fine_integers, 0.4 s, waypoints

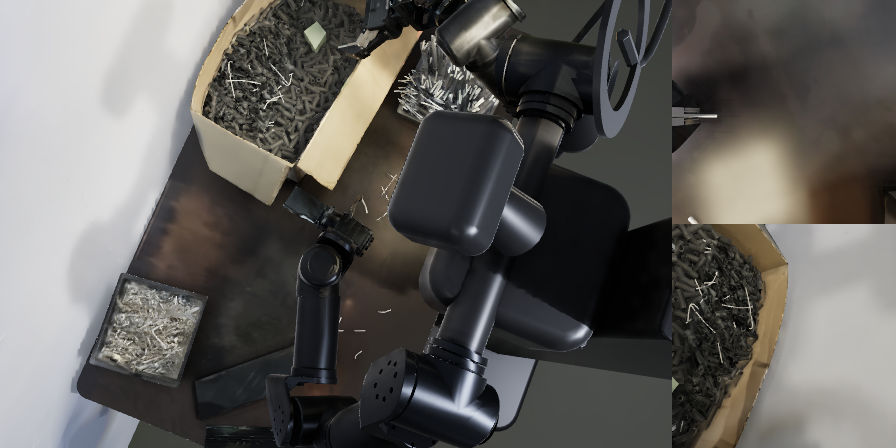R 355 -325 266, 79 23 -58, 26 -97 -2, 107. L 204 22 31, 1 0 -100, -21 -98 0, 2. Camera 151 194 1356, 6 -15 -99, -93 -38 0
35477,-32537,26596,-26491,-3367,-13692,10660,20368,2177,3093,-31232,3364,-93,213

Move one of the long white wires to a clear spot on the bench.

35477,-32537,26596,-26491,-3367,-13692,10660,20466,1790,2033,-31392,565,-98,0
